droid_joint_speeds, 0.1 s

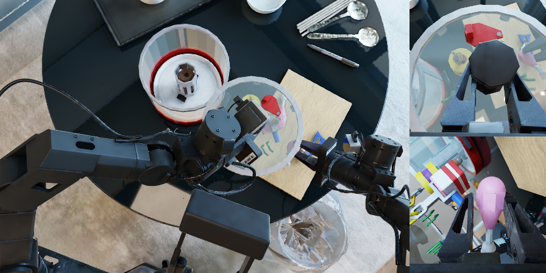R joints 8 106 -65 -10 51 63, 417 -144 99, 20 85 -49, -58 -31 -76, 28. L joints -57 102 -79 -13 32 9, 410 -24 246, 70 -41 -59, -51 -86 -1, 26. Camera 239 19 960, 15 6 -99, 34 -94 0

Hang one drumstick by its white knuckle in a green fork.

[-0.01, -0.03, 0.21, -0.19, 0.15, 0.71, 0.97, 0.00, 0.00, 0.00, 0.00, 0.00, 0.00, 1.00]
